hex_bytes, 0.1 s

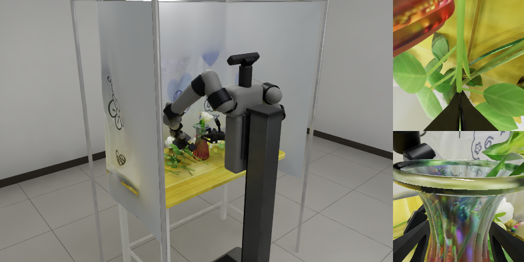R 33 751 1976, -99 -7 -14, -14 0 99, 63. L -85 840 1989, 6 84 55, -68 43 -59, 0. Camera 907, 0 34 94, 100 0 0

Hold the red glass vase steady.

8008008008008008007647C67976F785F7A885EFFF
